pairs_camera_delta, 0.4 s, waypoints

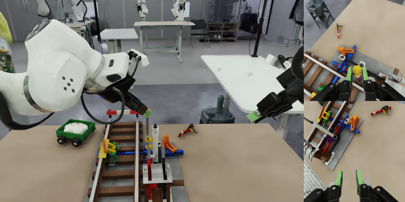R 291 48 630, -64 57 51, 70 16 70, 25. L -22 31 660, 59 48 65, 55 36 -76, 18. Camera 557, -1 -90 -43

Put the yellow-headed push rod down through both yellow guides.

R: position x=+0 y=+0 z=+0 grip=-1 | L: position x=+0 y=+9 z=+5 rotation rx=+0.4 ry=+0.1 rz=-0.2 grip=-18
